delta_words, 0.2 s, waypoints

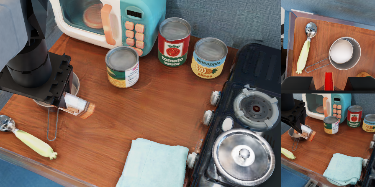R -129 490 334, -14 96 23, 27 -19 94, 15. Camera 579, 0 81 58, 100 0 0

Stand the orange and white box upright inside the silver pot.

R left 13 up 22 away 25 tipaway 9 cw 8 tipleft 11 close 15
